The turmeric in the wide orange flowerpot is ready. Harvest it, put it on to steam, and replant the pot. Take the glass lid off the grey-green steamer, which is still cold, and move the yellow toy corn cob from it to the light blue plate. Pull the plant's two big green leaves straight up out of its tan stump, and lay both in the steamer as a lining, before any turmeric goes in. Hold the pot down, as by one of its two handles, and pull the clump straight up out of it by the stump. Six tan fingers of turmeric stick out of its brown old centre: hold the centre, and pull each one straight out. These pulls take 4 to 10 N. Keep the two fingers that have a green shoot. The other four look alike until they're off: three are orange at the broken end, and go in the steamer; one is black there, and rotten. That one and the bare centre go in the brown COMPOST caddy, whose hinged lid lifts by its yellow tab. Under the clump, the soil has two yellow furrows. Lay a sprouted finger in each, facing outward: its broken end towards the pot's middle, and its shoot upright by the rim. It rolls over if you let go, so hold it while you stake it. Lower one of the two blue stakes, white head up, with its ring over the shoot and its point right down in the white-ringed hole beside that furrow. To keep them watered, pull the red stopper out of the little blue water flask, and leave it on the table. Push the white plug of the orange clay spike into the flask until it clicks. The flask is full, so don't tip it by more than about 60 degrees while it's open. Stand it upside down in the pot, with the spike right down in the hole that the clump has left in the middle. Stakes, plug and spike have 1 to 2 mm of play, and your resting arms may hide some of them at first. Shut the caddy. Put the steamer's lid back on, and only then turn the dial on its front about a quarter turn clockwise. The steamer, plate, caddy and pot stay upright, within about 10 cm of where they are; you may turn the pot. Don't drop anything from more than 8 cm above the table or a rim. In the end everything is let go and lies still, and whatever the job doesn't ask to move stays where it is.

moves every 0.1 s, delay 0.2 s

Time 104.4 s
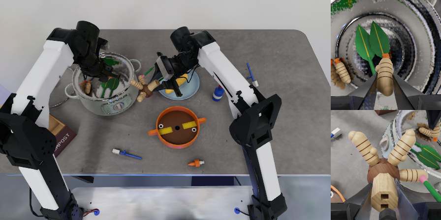C562 R488641349430569485462481590026 L445645362505596529592507461019

R501499501 L504523506500500497490
R502499501 L504519505
L504516504
L504513503
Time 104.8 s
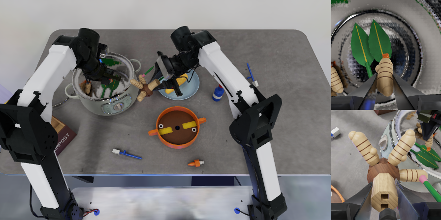C562 R488641349429569485462480590026 L444652364508596528593503464019

R499498499 L504512503
L504511503
L504511502
L503511502
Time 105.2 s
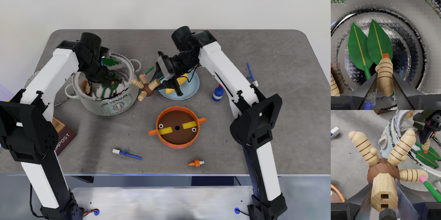C562 R488641349429569486462480590026 L444657365508596528593503464019

L503510502
L504507501
L503505501
L503504501
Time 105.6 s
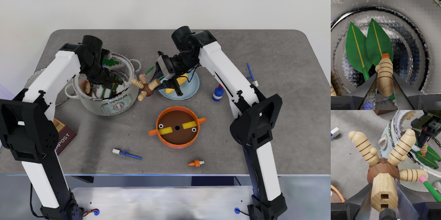C562 R488641349429569486462480590026 L444660365508596528593503464019

L503503500
L503503500
L503503500
L502503501
L502502500
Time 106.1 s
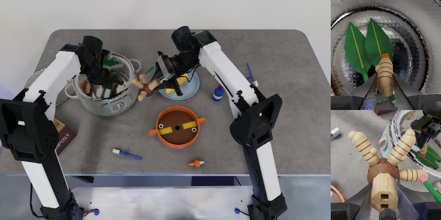C562 R488641349429569485462480590026 L445660365509596528593502464019

hold
hold
hold
hold
